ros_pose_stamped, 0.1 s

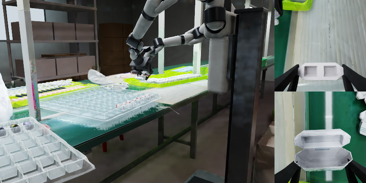R 492 21 69, 1 39 -92, 100 1 1, 61. L 350 178 135, 0 -70 -72, -100 0 0, 60. Camera -451 1287 304, 60 -77 -20, -79 -61 -1
right_pose: {position: {x: 0.4923, y: 0.0212, z: 0.0688}, orientation: {x: -0.687, y: -0.699, z: -0.145, w: 0.138}}
right_gripper: {position: 0.0610}
left_pose: {position: {x: 0.3504, y: 0.1784, z: 0.1353}, orientation: {x: 0.656, y: -0.654, z: 0.267, w: 0.266}}
left_gripper: {position: 0.0603}

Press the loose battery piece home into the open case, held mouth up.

right_pose: {position: {x: 0.4742, y: 0.0135, z: 0.0669}, orientation: {x: -0.672, y: -0.676, z: -0.215, w: 0.214}}
right_gripper: {position: 0.0201}
left_pose: {position: {x: 0.3622, y: 0.1621, z: 0.1423}, orientation: {x: 0.658, y: -0.653, z: 0.264, w: 0.266}}
left_gripper: {position: 0.0192}
